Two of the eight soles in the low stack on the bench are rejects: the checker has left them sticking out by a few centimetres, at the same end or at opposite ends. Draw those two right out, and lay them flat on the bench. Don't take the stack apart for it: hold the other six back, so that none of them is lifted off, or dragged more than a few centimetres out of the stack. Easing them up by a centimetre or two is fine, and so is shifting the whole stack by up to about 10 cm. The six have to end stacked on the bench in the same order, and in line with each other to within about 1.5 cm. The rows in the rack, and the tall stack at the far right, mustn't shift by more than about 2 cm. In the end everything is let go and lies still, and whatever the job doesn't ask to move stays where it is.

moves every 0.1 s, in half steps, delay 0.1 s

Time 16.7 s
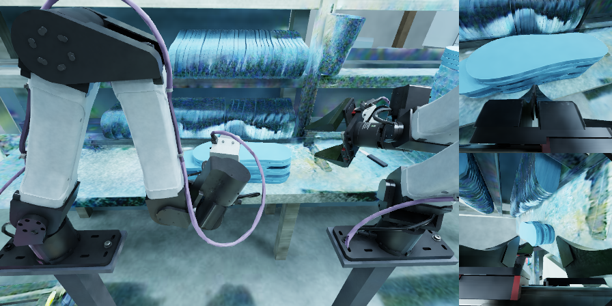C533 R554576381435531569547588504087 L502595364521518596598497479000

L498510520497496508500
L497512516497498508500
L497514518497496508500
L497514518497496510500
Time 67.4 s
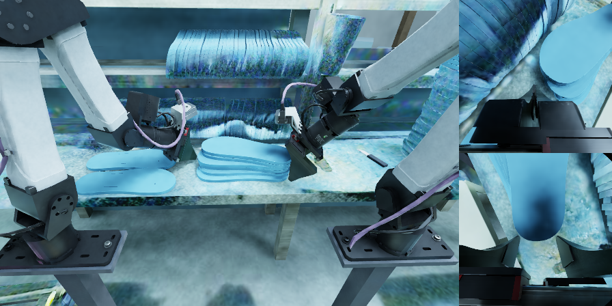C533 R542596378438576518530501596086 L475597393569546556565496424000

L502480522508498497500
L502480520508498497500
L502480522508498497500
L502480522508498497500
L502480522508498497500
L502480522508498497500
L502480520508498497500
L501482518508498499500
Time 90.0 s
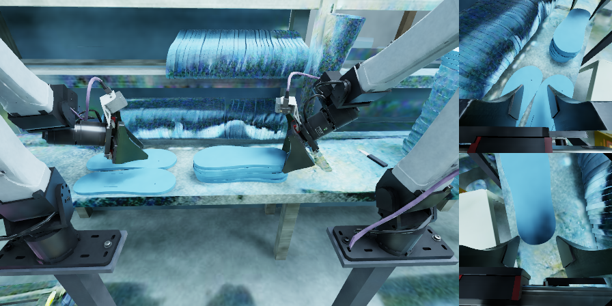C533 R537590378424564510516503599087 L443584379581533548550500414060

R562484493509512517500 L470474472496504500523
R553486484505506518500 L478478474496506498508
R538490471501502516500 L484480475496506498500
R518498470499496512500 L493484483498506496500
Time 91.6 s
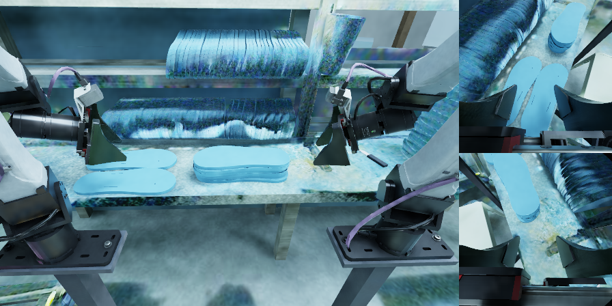C533 R556582378418548530533497594087 L433579373580537546549501413086

R495508484494498504500 L496494502
R495508484494498504500 L496494502
R495508484494498504500 L496494502
R495508484494498504500 L496494504
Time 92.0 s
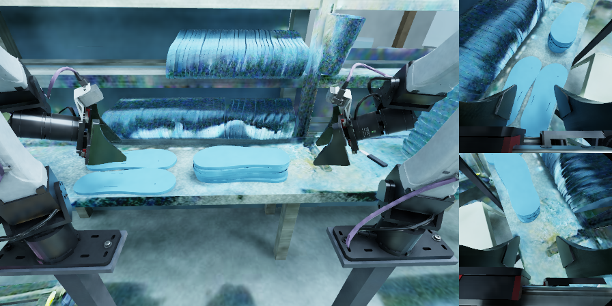C533 R556582378418548530533497594087 L433579373581537546549501413086

R495508484494498504500 L496494504
R495508484494500504500 L498494502
R495508484494500504500 L500494502
R495508484494500504500 L498496502
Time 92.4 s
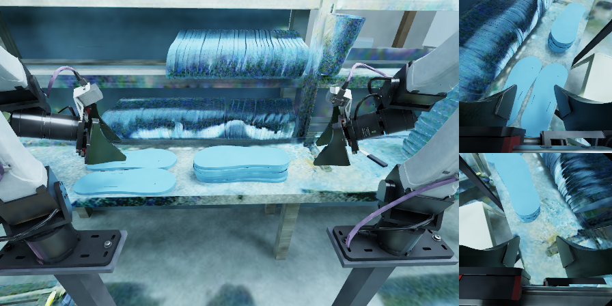C533 R556582377418548530533497594087 L433578373581537546549501413086

R495508486494500504500 L498496502
R495508486494500504500 L498494502
R495508486494500504500 L498494502
R495508486494500504500 L498496502
R495508486494500504500 L498496502
R495506488494500504500 L498496502
R498502494 L498496502
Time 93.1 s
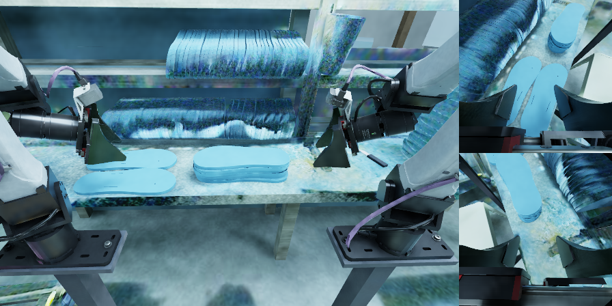C533 R556583376417548530533499594087 L433578373581537546549500413086

R498502496 L498496502
R498502496 L500496502
R498502496 L500496502
R498502496 L502496500
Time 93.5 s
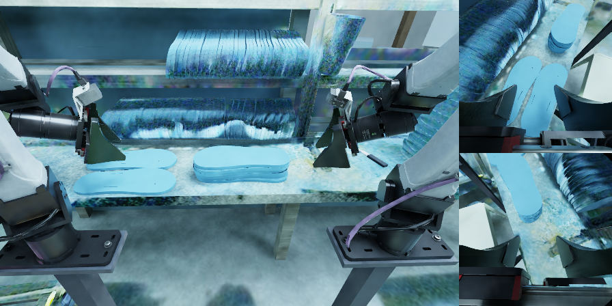C533 R556583376417547530533499594087 L432578373581537546550500413086

R498502496 L502496502
R500504496 L502496502
R500504496 L502496502
R498502496 L502496502
R498504496 L502496502
R498504496 L502496502
R498502496 L502496502
R498504496 L502496502
R498504496
R498504496
R498502496
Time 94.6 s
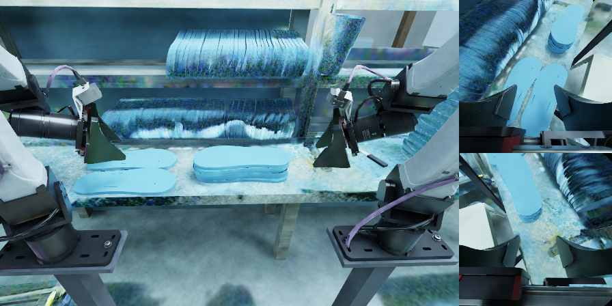C533 R556582376417547530533499594087 L432578373581537546550499413086

R498502496
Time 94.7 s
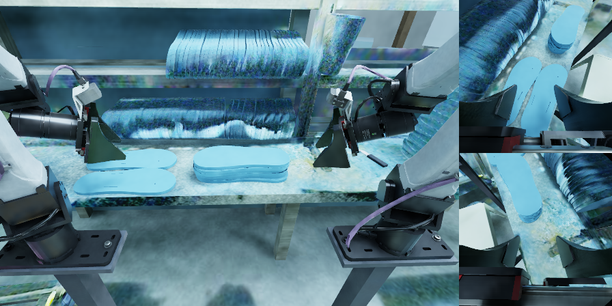C533 R556582376417547530533499594087 L432578373581536546550499413086

done
